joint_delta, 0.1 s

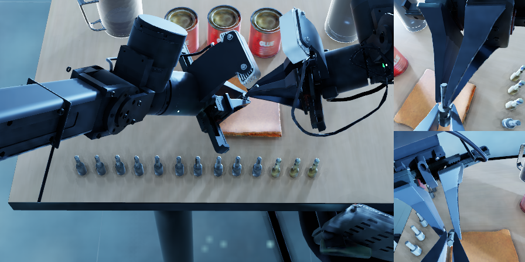R joints 8 126 92 -38 -69 -64, 426 -78 100, -5 93 -35, 99 0 -14, 5. L joints -34 120 80 1 25 29, 421 -54 83, 36 -74 -56, -92 -36 -12, 12. Camera -6 -11 698, 52 2 -86, 3 -100 0

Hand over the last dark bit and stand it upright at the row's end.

R500496501498511504495 L499500501498500500488
